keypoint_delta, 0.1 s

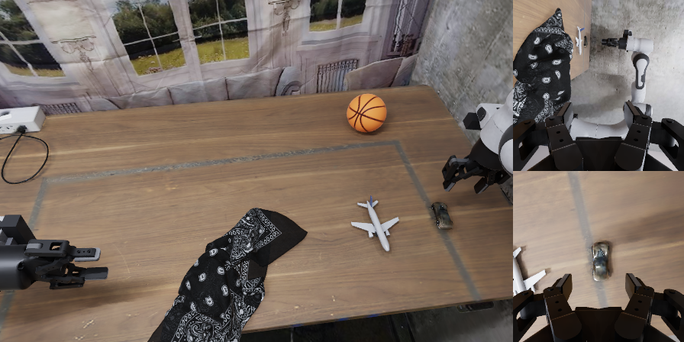R 481 659 470, -3 100 2, 100 3 -7, 62. L -284 587 249, 99 12 9, 12 -99 8, 60. Camera 791, 0 79 62, 100 0 0

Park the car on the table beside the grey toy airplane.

R497501496510502496501498498 L500500500499505500501496501
